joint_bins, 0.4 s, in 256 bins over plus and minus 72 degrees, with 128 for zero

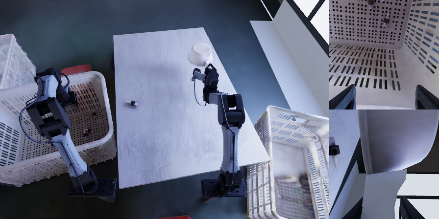R joints 3 140 92 46 12 -90, 670 -305 561, 99 -15 -4, 4 0 100, 32. L joints 24 125 111 -75 0 0, 392 486 517, 2 1 -100, 40 -92 0, 61. Camera -160 -10 1344, 55 -2 -83, 0 -100 2

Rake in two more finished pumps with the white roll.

123 139 154 103 127 128 0 128 128 128 128 128 128 160
